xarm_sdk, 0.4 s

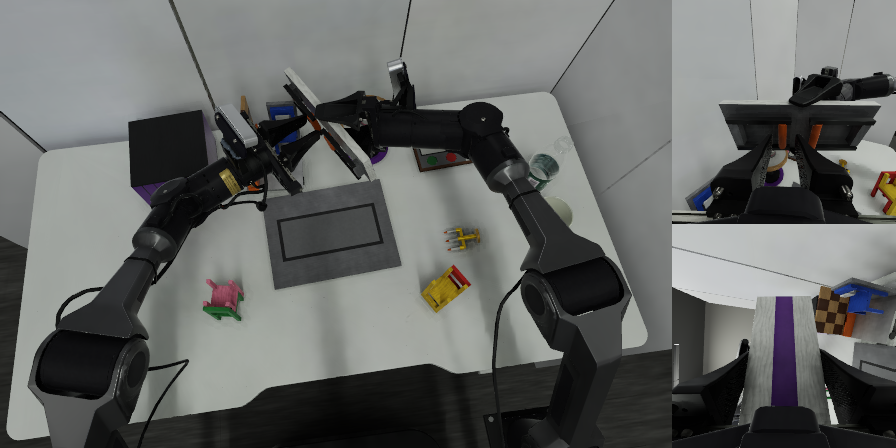R 500 -27 283, 28 94 -18, 12 -22 -97, 84. L 500 13 275, 48 -88 1, -88 -48 -1, 30. Camera 109 12 860, 36 -4 -93, -12 -99 0
right.set_servo_cartesian([500.5, -26.7, 283.0, -100.5, -10.3, -14.7])
right.set_gripper_position(715)
left.set_servo_cartesian([500.3, 13.3, 275.4, -64.3, -89.3, -177.1])
left.set_gripper_position(251)

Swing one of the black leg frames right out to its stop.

right.set_servo_cartesian([500.6, -26.6, 283.1, -100.6, -10.2, -14.7])
right.set_gripper_position(578)
left.set_servo_cartesian([510.3, -1.7, 277.7, 82.7, -89.7, 36.6])
left.set_gripper_position(258)
